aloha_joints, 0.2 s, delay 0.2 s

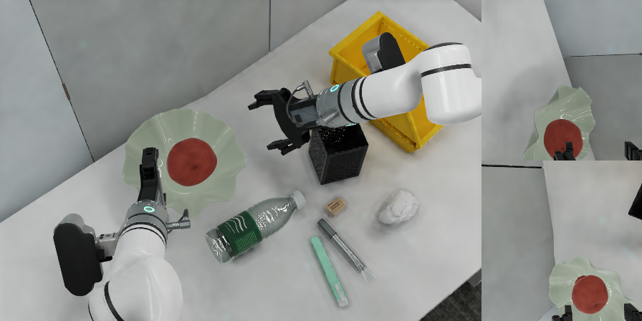R joints 58 104 -127 -79 -151 -57 338, 502 6 179, 60 31 -74, -79 7 -61, 62. L joints -28 -91 103 69 106 39 -242, 534 192 169, 65 -44 -63, 56 -29 78, 60. Camera 93 366 1011, 40 -30 -87, -61 -79 0
[-0.492, -1.591, 1.800, 1.213, 1.856, 0.686, -4.219, 0.97, 1.012, 1.809, -2.209, -1.370, -2.633, -0.995, 5.898, 0.99]

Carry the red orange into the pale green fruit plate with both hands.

done
